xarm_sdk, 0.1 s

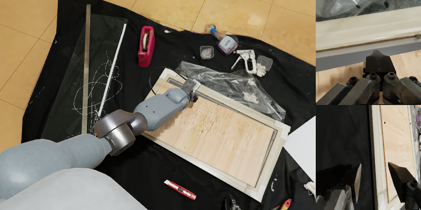R 346 -190 55, 68 51 -53, 57 8 81, 39. L 680 214 17, 63 1 -78, 0 -100 -1, 0. Camera 111 -2 1187, 31 25 -92, 62 -78 0
right.set_servo_cartesian([346.0, -190.0, 54.6, 122.9, -13.8, 118.3])
right.set_gripper_position(328)
left.set_servo_cartesian([680.5, 214.3, 17.1, -179.5, -38.8, -0.2])
left.set_gripper_position(0)

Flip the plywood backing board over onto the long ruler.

right.set_gripper_position(335)
left.set_servo_cartesian([671.1, 188.2, 12.3, -180.3, -37.4, -1.6])
